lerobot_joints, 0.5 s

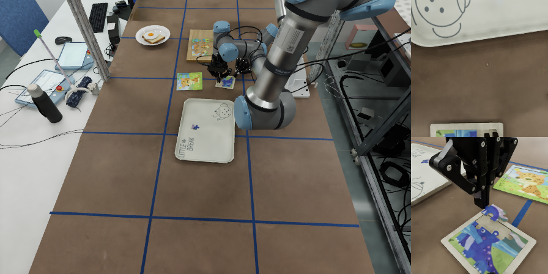R joints -5 -66 89 -36 46 46, 247 -23 18, 64 42 -64, 55 -84 0, 0. L joints -21 -131 -93 -91 -104 -155, 341 51 43, 1 0 -100, 98 -20 1, 6. Camera 375 1115 984, 3 -59 -81, -100 -3 -1
{"right_j1.pos": -5.0, "right_j2.pos": -65.6, "right_j3.pos": 88.9, "right_j4.pos": -36.2, "right_j5.pos": 45.7, "right_j6.pos": 45.7, "right_grip.pos": 0, "left_j1.pos": -21.0, "left_j2.pos": -130.8, "left_j3.pos": -92.6, "left_j4.pos": -90.6, "left_j5.pos": -103.9, "left_j6.pos": -154.6, "left_grip.pos": 7}

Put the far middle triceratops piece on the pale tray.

{"right_j1.pos": -5.0, "right_j2.pos": -65.6, "right_j3.pos": 88.9, "right_j4.pos": -36.2, "right_j5.pos": 45.7, "right_j6.pos": 45.7, "right_grip.pos": 0, "left_j1.pos": -31.7, "left_j2.pos": -115.7, "left_j3.pos": -99.4, "left_j4.pos": -96.2, "left_j5.pos": -111.2, "left_j6.pos": -146.7, "left_grip.pos": 0}
